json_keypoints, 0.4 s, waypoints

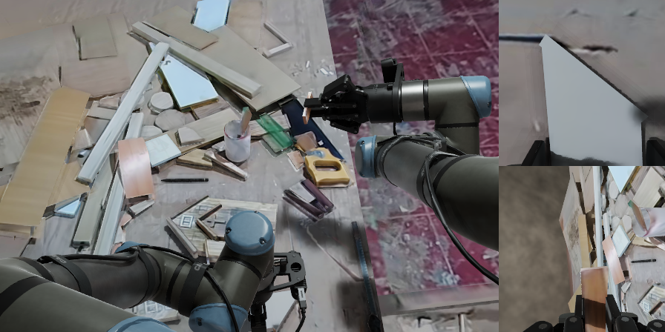R 641 -128 273, 25 92 -31, -9 -30 -95, 21. L 325 -16 10, 1 -7 -100, -99 -10 0, 87. Camera -113 3 990, 64 -1 -77, -1 -100 0
{"right": {"points": [611.4, -237.8, 310.8, 643.1, -121.7, 292.5, 639.5, -134.1, 253.6]}, "left": {"points": [324.7, -7.7, 129.6, 272.0, -21.5, 10.0, 378.6, -10.5, 9.8]}}

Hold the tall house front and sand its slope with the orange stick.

{"right": {"points": [611.3, -238.1, 311.1, 642.1, -125.1, 282.8, 640.4, -131.2, 263.9]}, "left": {"points": [324.6, -7.6, 140.5, 271.5, -21.7, 21.0, 378.4, -10.1, 20.5]}}
